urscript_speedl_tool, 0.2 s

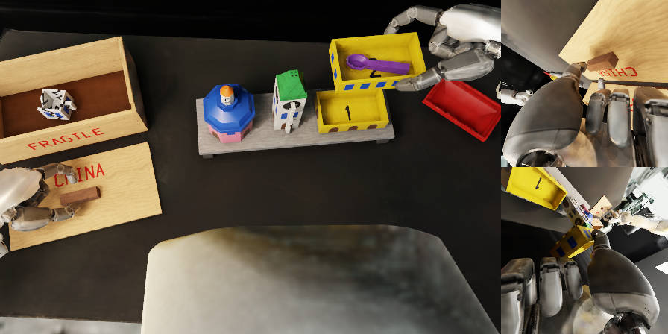R 230 545 337, -64 76 -5, 7 -1 -100, 74, tips -65 -48 202, -64 -137 202, -28 -75 100, -8 -78 93, 10 -86 82. L -331 739 177, 48 87 12, -24 0 97, 39, tips -50 72 197, -48 120 197, -26 77 97, -6 79 93, 13 86 84. Camera 783, 0 96 30, 100 0 0

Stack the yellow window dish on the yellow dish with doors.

speedl(in_tool([0.122, -0.023, 0.116, 0.00, 0.00, 0.00]), a=5) # right
rq_move(171) # right
set_thumb([0.000, 0.000, 0.000]) # right
set_index([0.000, 0.000, 0.000]) # right
set_middle([0.000, 0.000, 0.000]) # right
set_ring([0.000, 0.000, 0.000]) # right
set_little([0.000, 0.000, 0.000]) # right
speedl(in_tool([0.000, 0.000, 0.000, 0.00, 0.00, 0.00]), a=5) # left
rq_move(148) # left
set_thumb([0.000, 0.000, 0.000]) # left
set_index([0.000, 0.000, 0.000]) # left
set_middle([0.000, 0.000, 0.000]) # left
set_ring([0.000, 0.000, 0.000]) # left
set_little([0.000, 0.000, 0.000]) # left
